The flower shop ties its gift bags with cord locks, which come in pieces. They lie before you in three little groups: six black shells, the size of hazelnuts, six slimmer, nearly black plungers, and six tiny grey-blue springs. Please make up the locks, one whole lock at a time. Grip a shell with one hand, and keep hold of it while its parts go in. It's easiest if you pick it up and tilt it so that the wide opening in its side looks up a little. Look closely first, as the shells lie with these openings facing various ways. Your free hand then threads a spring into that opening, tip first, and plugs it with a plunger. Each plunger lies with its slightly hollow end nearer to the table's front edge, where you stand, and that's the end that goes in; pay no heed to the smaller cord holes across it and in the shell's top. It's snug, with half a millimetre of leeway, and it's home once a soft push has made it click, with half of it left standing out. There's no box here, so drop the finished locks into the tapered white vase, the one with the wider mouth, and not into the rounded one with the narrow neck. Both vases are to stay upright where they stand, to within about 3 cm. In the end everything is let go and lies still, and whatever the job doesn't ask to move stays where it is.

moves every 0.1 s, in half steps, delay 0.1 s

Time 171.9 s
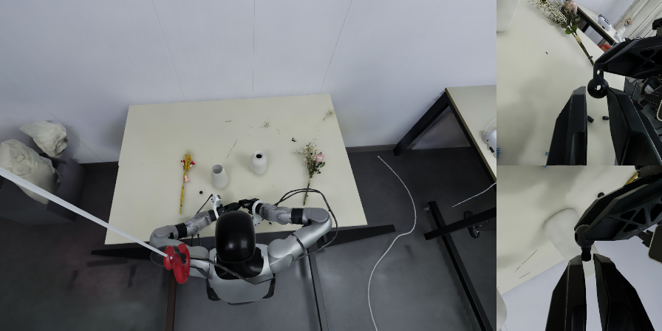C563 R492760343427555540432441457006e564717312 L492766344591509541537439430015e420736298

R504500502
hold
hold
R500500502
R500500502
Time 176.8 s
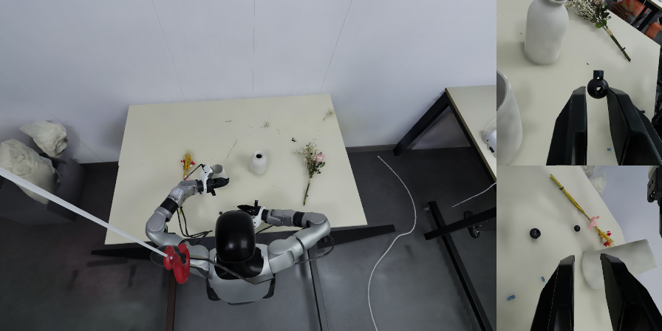C563 R490765336406516531508423563017e565727310 L477749366585541534549463421015e422718306

R502514502435552531500 L451490556506502551490
R510522499432556522500 L455482556510504549490
R512528495432556516500 L456494550508504549490
R515532491431556508500 L454514540504500549490
R515536489429556504500 L455516536504500547490
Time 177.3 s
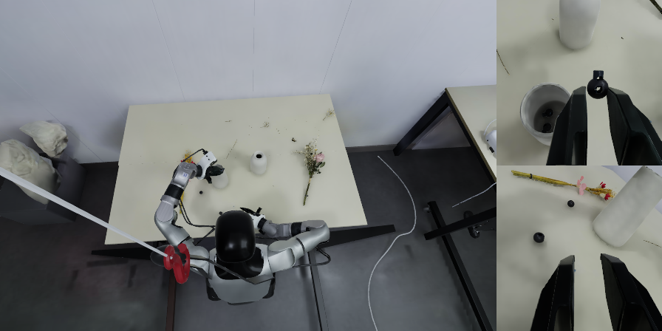C563 R492770336425523561553467578017e565734307 L470746377565569532553489416015e431712315

R515538487430554496500 L461520533503500532490
R515542485430552492500 L465524533502498522490
R513538487439544487500e474524518 L470526525503496512490
R511536489447536485500e472522522 L479528514501496508490
R505530494463524489500 L483520507
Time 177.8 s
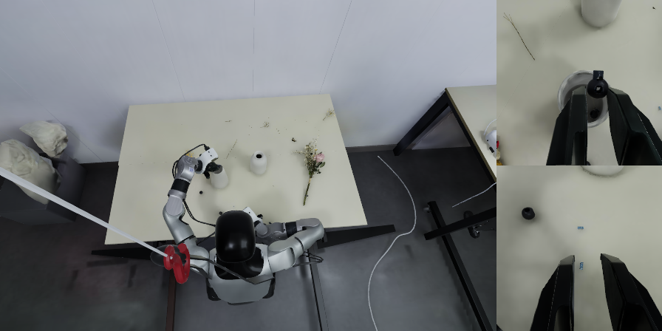C563 R494777334452557567579496561017e561738310 L465750382555577532553497415015e437711319

R502530498475516492500 L490510505
R502520502486508495500 L490504505
R502510502494504497500 L490504505
L490504505
L494502503
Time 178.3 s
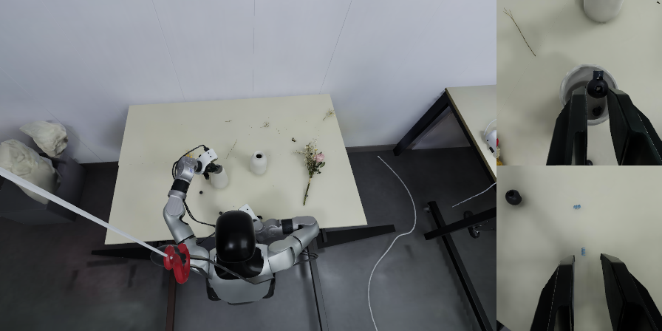C563 R494781335459566563583499556017e558740312 L465751382554578532553498415015e437712319

L496500502
hold
hold
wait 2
L500498502500500500514
L500498500500500500512
